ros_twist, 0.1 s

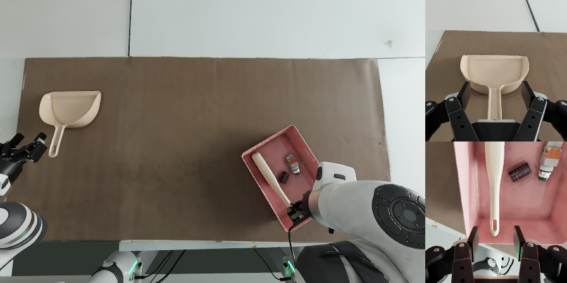R 336 -266 203, -16 -10 -98, 52 -86 0, 45. L 550 594 172, 85 -1 -53, 1 -100 2, 75. Camera 456 -1 756, 12 0 -99, -1 -100 0

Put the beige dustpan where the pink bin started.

right_twist: {linear: {x: 0.004, y: -0.002, z: -0.001}, angular: {x: 0.00, y: 0.00, z: 0.00}}
right_gripper: {position: 0.044}
left_twist: {linear: {x: 0.000, y: 0.000, z: 0.000}, angular: {x: 0.00, y: 0.00, z: 0.00}}
left_gripper: {position: 0.075}
